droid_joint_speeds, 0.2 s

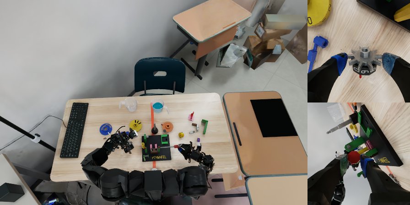R joints -2 8 35 60 81 4 -82, 250 -161 89, 58 74 -35, -50 -2 -87, 18. L joints -37 -42 69 69 -39 -28 35, 297 153 46, 18 -30 -94, -87 -49 -2, 56. Camera -87 -10 1242, 50 0 -87, -3 -100 -2

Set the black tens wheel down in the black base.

[0.00, 0.00, 0.00, 0.00, 0.00, 0.00, 0.00, 0.96, 0.04, 0.03, -0.01, -0.09, 0.03, 0.02, -0.11, 0.53]
